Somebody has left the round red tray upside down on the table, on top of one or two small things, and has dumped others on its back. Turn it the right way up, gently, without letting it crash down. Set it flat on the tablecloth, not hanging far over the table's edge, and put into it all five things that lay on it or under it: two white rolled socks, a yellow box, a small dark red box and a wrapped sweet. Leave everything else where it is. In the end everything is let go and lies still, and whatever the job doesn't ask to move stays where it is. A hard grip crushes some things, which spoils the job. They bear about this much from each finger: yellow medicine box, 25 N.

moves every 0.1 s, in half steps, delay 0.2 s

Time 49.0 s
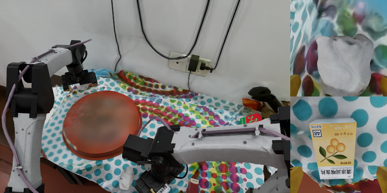C548 R512654301497600500578502563089 L423660412488596523595504532094

R496476545502546530500 L511418444513478480500
R506488542499546526500 L511450420509476477500
R506492544498546527500 L510474410504474473500
R504498530496534517500 L509490432501482480500
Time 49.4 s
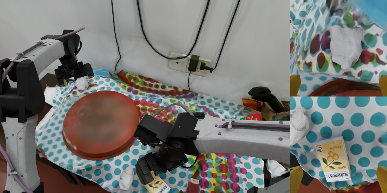C548 R511647309479598507588515545089 L424645406490595529592498539094

R506500529496534517500 L509490432501482480500
R505500536497536523500 L510492426503482479500
R506500529496530517500 L509492434502486482500
R506500531496532517500 L509486434504484481500
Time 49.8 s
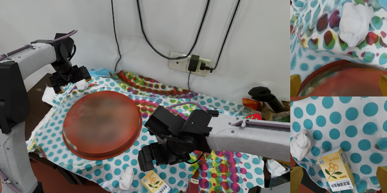C548 R511646315469594512592527528089 L424643395495596529587490548094

R503500538497536523500 L510490426503482479500
R506502531496530517500 L509498434502486484500
R508502531496532519500 L509496432504484481500
R503504538497534523500 L510498424503484479500
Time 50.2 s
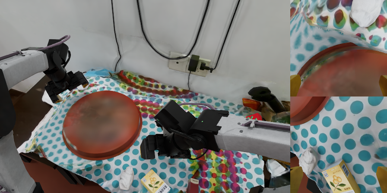C548 R512645321461590519592537514089 L424642384499596529582483555094

R506504531496528517500 L509502432500486484500
R508506531494532517500 L511498434502486482500
R505504540497536523500 L512502424501484480500
R506504531496530519500 L509506432500486484500
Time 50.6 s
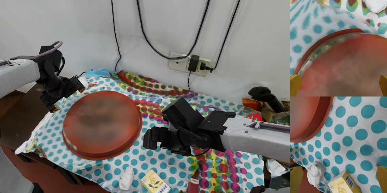C548 R513645327455585526588547501089 L425641374503595531576477561094

R510506531494532519500 L509502434502484482500
R507506539497536523500 L510506426503484479500
R508506531496530517500 L509510432500486484500
R510510531494532517500 L511508432502486482500
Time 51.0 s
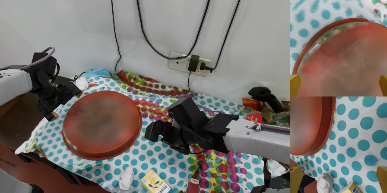C548 R513644332449579535581557489089 L425641364507594533569471567094

R509510539495536523500 L512512424501484480500
R510510533496530517500 L511514434498486482500
R514518532492534517500 L511512434499484480500
R513522537494536519500 L510518426499482478500
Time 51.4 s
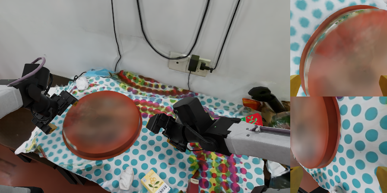C548 R513644338446572543571567478089 L426641354511593536561465572094

R512522533494532515500 L509522432497486480500
R518532532490536513500 L512520440497486480500
R517532538492540517500 L513526444496488482500
R516530532492534513500 L511526450496490484500
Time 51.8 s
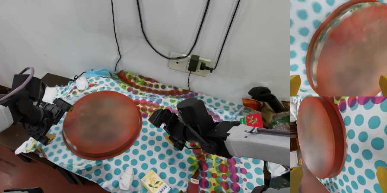C548 R513643343444565551559575470089 L426640345515591539551459575094

R520536528491534511500 L511528460496492486500
R518534528494534513500 L509534464494492487500
R517532522493528509500 L510532468494494489500
R518538516491526507500 L509530479497496490500
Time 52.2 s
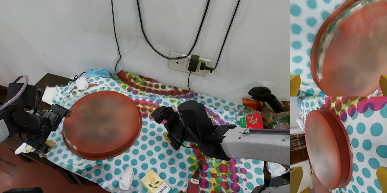C548 R514645347445559559546581463089 L426642340517590540544456578094

R514534516493524507500 L508528485499500492500
R514532514495520505500 L508526485497500494500
R513534510494516501500 L508524485497502494500
R511534509494514501500 L508522487
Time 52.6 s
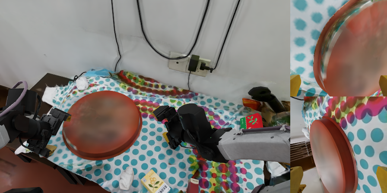C548 R515647349447556564537583458089 L426645338518590540541456580094

R509534507496512501500 L508522487
R511534505496510499500 L508520487
R510534503496508497500 L508518487
R508530503496506497500 L508518487
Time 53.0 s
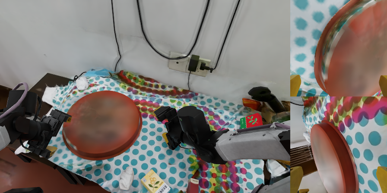C548 R515649350449554566533584456089 L426646338519590540541456580094

R506524503496506497500 L508518487
R506522503496506497500 L507512489
R506520503496506497500 L505506495
R506520503496506497500
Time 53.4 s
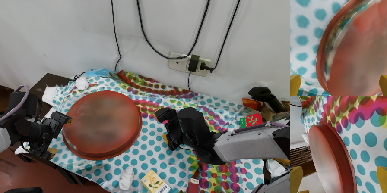C548 R515651350449555566532584456089 L427647336520590539541456580094

R506518503497506496500
R504514503
R502506502
R502504500
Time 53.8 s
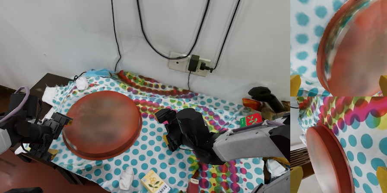C548 R516652351451556566532583454089 L427648336521590539541456580094

hold
hold
hold
L505520505502500500500
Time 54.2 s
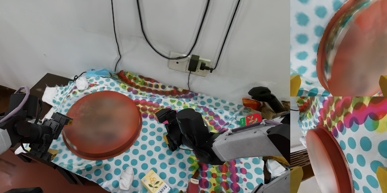C548 R516653351452556567532583454089 L427648336521590539541455580094

L512542511506500497500
L515564508
L518576500494500497500
L516560498492498499500
L514540500492498499500
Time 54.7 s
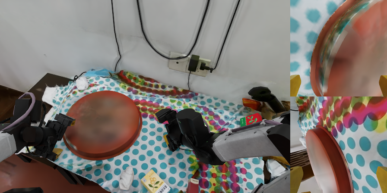C548 R516653351452557567532582454089 L429654339522587545540450577094

L522516517498498500500
L531504532502498498500
L541500535
L547496536502496500500
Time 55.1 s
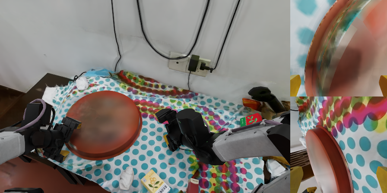C548 R516653351452557567532582454089 L433660341524586544540450577094

L556488541506496499500
L558484543506494497500
L558486543506492497500
L559484547506492497500
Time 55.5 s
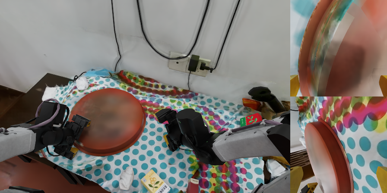C548 R516653351452557567532582454089 L441661344525586544541449576094

L559484547508492497500
L559484549508492497500
L559484549508492497500
L559484549508492499500
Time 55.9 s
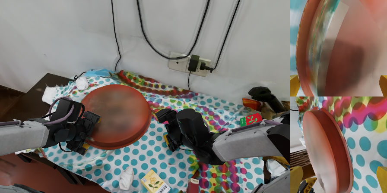C548 R516653351452556567532583454089 L450661349526585546540447575094

L561484548508492499500
L561482548510492499500
L563482550510494499500
L559484549510494499500
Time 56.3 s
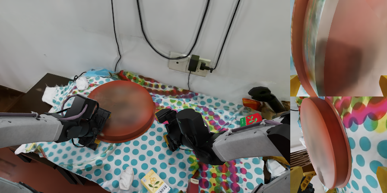C548 R516653351452556567532583454089 L460660353527584548539446574094

L544484541508494499500
L537484537508494499500
L537484535508494499500
L539486535508496499500
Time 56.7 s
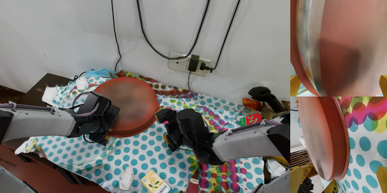C548 R516653351452556567532583454089 L468660357527583549538444573094

L535486534508496499500
L524486529508496501500
L518480532506496501500
L519476538506496501500
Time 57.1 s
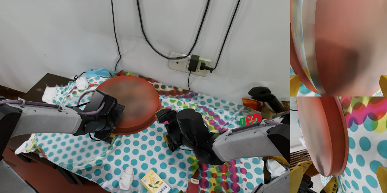C548 R516653351452556567532583454089 L472660359527582550537443573094

L519474540506496501500
L515474536506498501500
L510480529506498501500
L507486523504498501500
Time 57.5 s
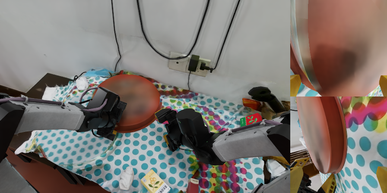C548 R516653351452556567532583454089 L474658362527581551537442573094

L507488521
L507488521
L509488521
L509488521
L506490517
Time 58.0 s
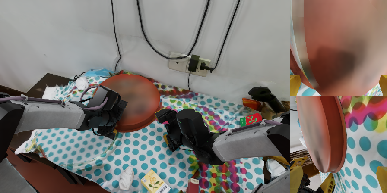C548 R516653351452556567532583454089 L474657363528581551537442573094

L504490516506498501500
L504490516506498501500
L502490516506498501500
L499482526512494500500
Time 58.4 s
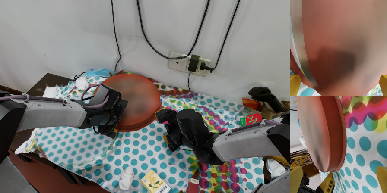C548 R516653351452556567532583454089 L475657363527582550537443573094

L495474539516492502500
L494468545521490503500
L495462553523488503500
L495462551523488503500
L495462551522490501500
L495462551522490501500
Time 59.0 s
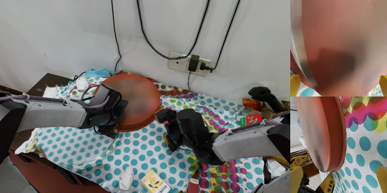C548 R516653351452556567532583454089 L475657363526582551537443573094

L495464551522490501500
L495464551522490501500
L494464549522490501500
L494464549522490501500
L495464551522490501500
R497500504 L496446561526490499500
R495502509500498500500 L499428571532488496500
R488502516500496500500 L502414574535488493500
R481496525500494500500 L504402578537488493500
R473488538502492502500 L505392580537488493500
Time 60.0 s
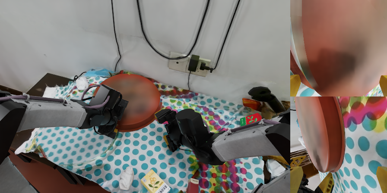C548 R516654351452557566533582453089 L475657363526582551537443573094

R466480551506490503500 L505382580539488491500
R467484553506490501500 L505374580539488491500
R477486539504492499500 L504376578539488491500
R486482528506494501500 L504378578541488490500
